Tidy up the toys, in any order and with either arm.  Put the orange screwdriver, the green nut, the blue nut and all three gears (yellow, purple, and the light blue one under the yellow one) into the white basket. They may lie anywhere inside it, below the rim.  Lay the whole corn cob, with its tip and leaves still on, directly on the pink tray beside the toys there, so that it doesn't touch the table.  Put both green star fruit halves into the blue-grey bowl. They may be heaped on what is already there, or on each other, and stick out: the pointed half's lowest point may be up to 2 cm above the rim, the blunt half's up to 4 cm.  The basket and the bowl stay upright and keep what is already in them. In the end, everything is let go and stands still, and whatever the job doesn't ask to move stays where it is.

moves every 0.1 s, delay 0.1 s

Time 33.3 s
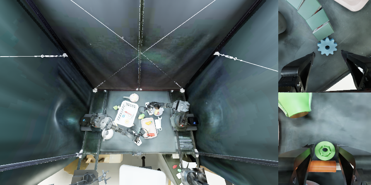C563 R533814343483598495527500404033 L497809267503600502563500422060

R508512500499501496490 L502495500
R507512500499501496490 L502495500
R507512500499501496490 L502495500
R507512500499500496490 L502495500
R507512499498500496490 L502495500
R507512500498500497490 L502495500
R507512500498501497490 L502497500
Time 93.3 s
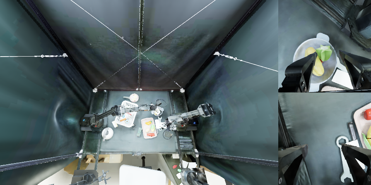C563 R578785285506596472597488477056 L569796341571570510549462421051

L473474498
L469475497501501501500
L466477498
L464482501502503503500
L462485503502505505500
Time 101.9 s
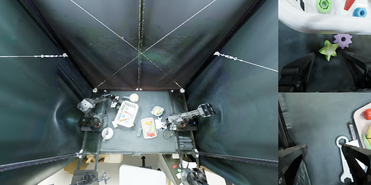C563 R578785285506596472597488477056 L445811357530592475474483405061

L496517487493499504500
L496516487494500504500
L495515487494499503500
L495514488494499503500
L493513488494499503500
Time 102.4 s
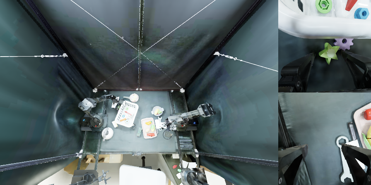C563 R578785285506596472597488477056 L446813357530592475474483405061

L493513488494499504500
L493512488494499503500
L493512488493499504500
L494512488493499504460
L494512489494499503460
L494511490494499503460
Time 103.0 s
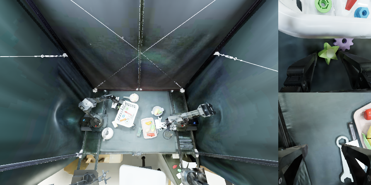C563 R578785285506596472597488477056 L446813356530592474474482405045

L494511489494499503460
L494511489494499503460
L494511490494499503460
L494511489494499503490
L494511490494499503490
L494511490494499503490
L494511490494499503490
L494511490494499503490
L494511490494499503490
L494510490495499503490
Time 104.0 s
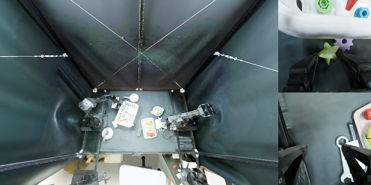C563 R578785285506596472597488477056 L446813356530592474474482405042

L494510490495500503490
L494506491495500503490
L495503491495500503490
L494494491495499503490
L497484494496499502490
L499473497
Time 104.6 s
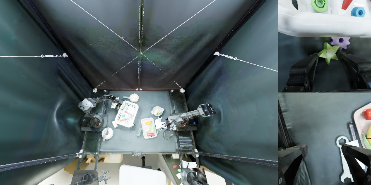C563 R578785285506596472597488477056 L445812355529591471474479406041

L500467498
L500466499
L500467499
L500468499
L501469499
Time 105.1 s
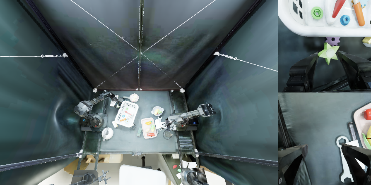C563 R578785285506596472597488477056 L445797355529591471474478406041

L506468499
L510467498
L519469496499500500490
L525472495500499500490
L532480494501498499490
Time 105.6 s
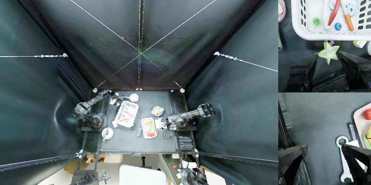C563 R578785285506596472597488477056 L450782355529591472475479406041

L537485493501497498490
L540493494501496498490
L542498494501496498490
L543505494502496498490
L542507494502495498490
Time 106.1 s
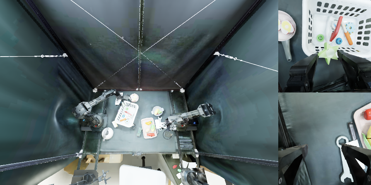C563 R578785285506596472597488477056 L466775353534591477478484404041

L542509493502495497490
L542510494502495497490
L542512494502496498490
L542512494502496498490
L542512494502496498490
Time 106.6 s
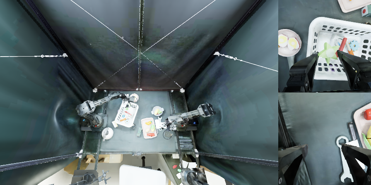C563 R578785285506596472597488477056 L482777350539590484483490402041

L542511494502495497490
L542511495502495497490
L542511495502495497490
L542511495503496497490
L542512494503496498490
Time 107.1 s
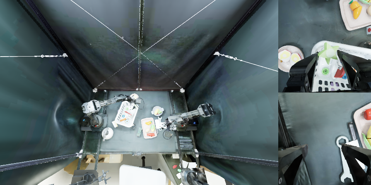C563 R578785285506596472597488477056 L501780348546589491489496401041

L542511494502496497490
L542511494502495497490
L542510494503495497490
L542510494503496496490
L543509493503496496490
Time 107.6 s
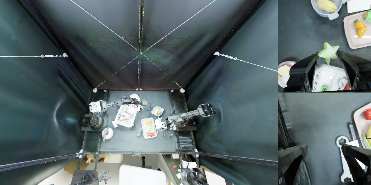C563 R578785285506596472597488477056 L519782346550586499496501400041

L543508494503496496490
L543508493503496496490
L542508493503496496490
L542510495503496496490
L541513495502496496490
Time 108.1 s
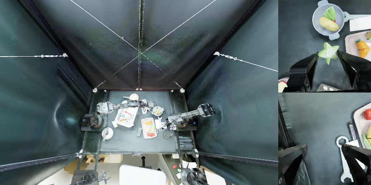C563 R578785285506596472597488477056 L536785343555583506502506400041

L539517497502497496490
L537520499502497496490
L531524501501498498490
L525523502
L518519502
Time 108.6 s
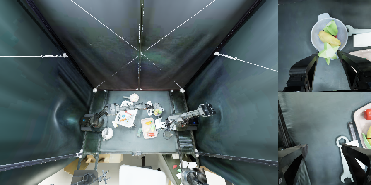C563 R578785285506596472597488477056 L551793343558581510505509400041

L514516502
L512513502
L510512502
L507507501
L505507501
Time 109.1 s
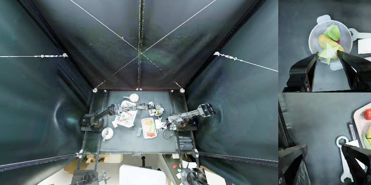C563 R578785285506596472597488477056 L556799344558581510505509401041

L506506501
L506506501
L505505501
L504504501
L504506501
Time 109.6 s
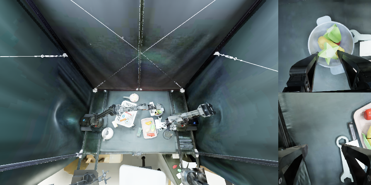C563 R578785285506596472597488477056 L558801344559580510505509401041

L503507501
L502507501
L502507501
L501506501
L500507501
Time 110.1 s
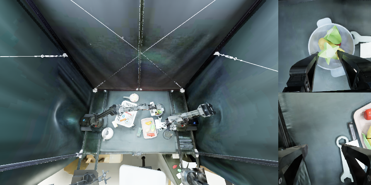C563 R578785285506596472597488477056 L560801344559580510505509401041

L500507500
L500507500
L500506501
L499506500
L499506500
L499506500
L499506500
L499506500
L499506500
L499506500
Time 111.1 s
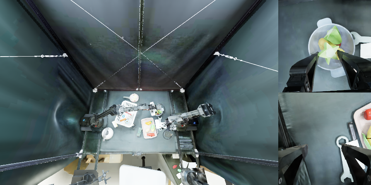C563 R578785285506596472597488477056 L560801344559580510506509401041

L499506500
L499506500
L499506500
L499505500
L499505500
L499505500500500500514
L499505500500500500514
L499504500500500501511
hold
